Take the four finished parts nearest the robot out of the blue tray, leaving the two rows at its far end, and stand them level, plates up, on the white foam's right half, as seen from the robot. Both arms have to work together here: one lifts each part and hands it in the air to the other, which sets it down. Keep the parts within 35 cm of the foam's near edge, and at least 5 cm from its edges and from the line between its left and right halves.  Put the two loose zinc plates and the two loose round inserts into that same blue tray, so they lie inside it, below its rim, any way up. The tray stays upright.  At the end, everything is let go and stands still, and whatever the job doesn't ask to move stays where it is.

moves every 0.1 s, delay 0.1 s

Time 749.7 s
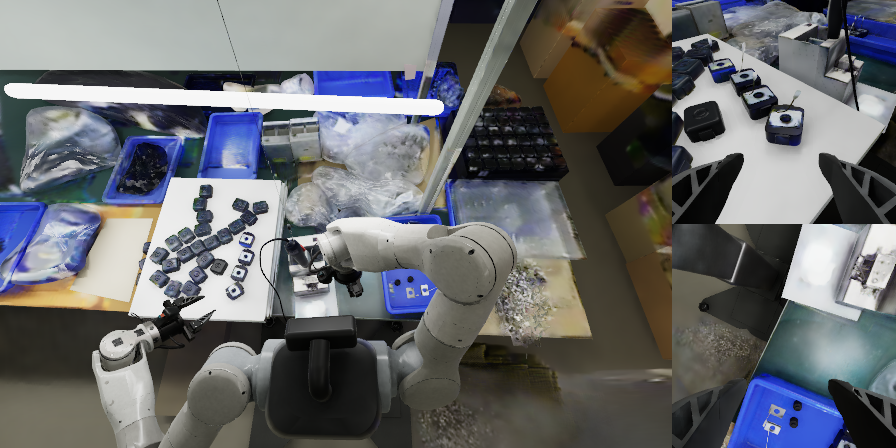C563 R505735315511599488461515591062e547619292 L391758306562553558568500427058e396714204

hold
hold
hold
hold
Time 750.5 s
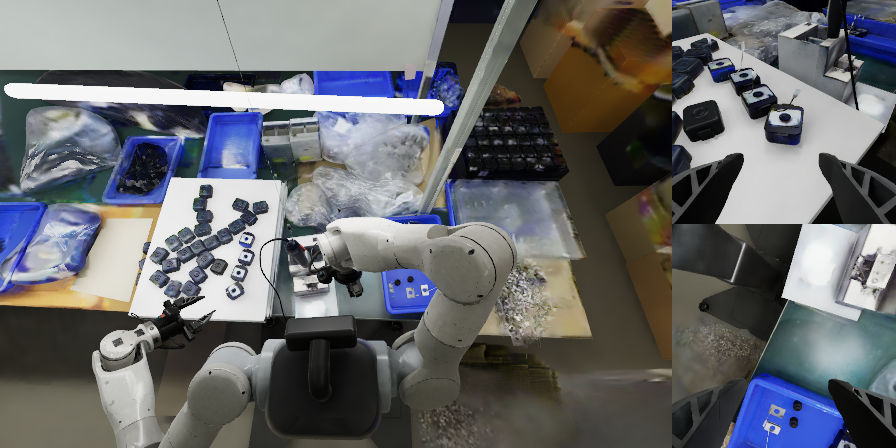C563 R505735315511599488461515591062e547619292 L391758306562553558568500427058e396714204

hold
hold
hold
hold
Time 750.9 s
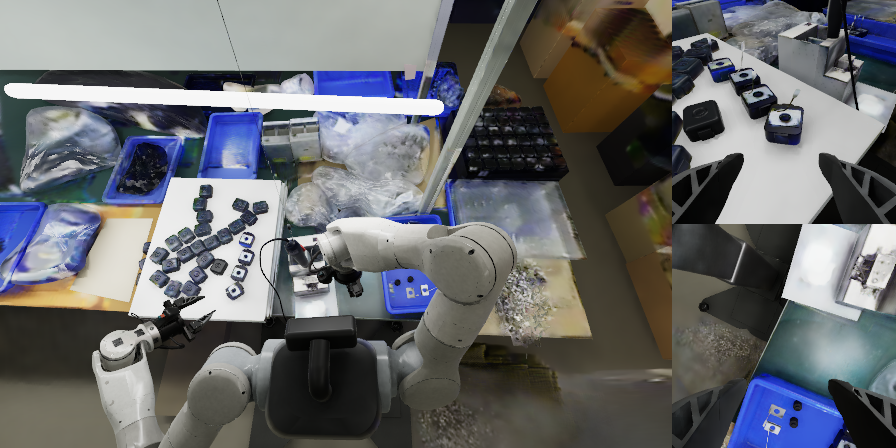C563 R505735315511599488461515591062e547619292 L391758306562553558568500427058e396714204

done
